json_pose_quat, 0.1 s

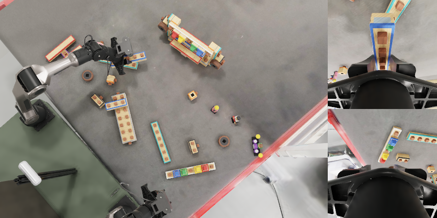R 197 -348 214, 55 -12 -83, 23 97 1, 44. L 472 192 109, 43 -23 -87, 48 88 0, 31. Camera 304 -226 1498, 10 10 -99, 74 -68 0
{"right": {"position": [0.197, -0.348, 0.214], "rotation": [0.293, 0.114, 0.949, -0.029], "gripper": 0.044}, "left": {"position": [0.472, 0.192, 0.109], "rotation": [0.248, 0.238, 0.937, -0.061], "gripper": 0.031}}

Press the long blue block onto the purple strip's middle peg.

{"right": {"rotation": [0.293, 0.115, 0.949, -0.030], "gripper": 0.045}, "left": {"position": [0.466, 0.223, 0.111], "rotation": [0.247, 0.217, 0.943, -0.059], "gripper": 0.017}}
